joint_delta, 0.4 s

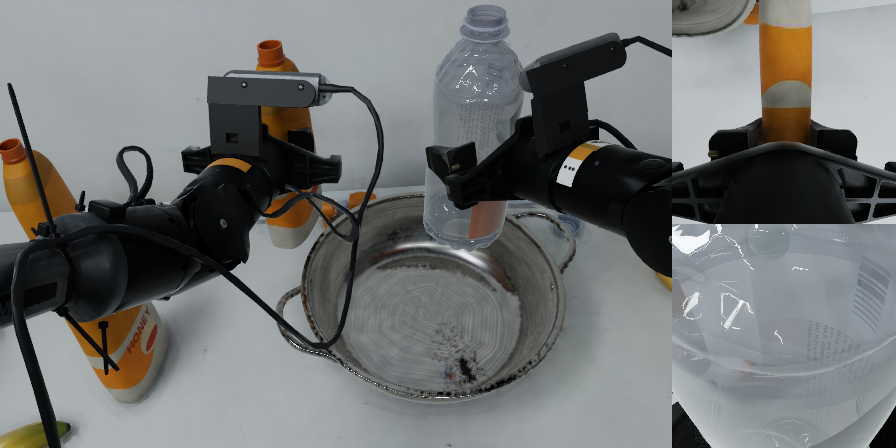R joints 25 99 -60 -3 -13 2, 461 -81 219, 83 42 -37, 45 -89 -2, 73. L joints -27 103 -65 -39 -22 31, 502 101 210, 93 -19 -32, 20 98 0, 39. Camera 40 32 548, 70 4 -71, -1 -100 -7

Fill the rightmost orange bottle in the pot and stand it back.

R556532582599380415459 L544559523507375454461
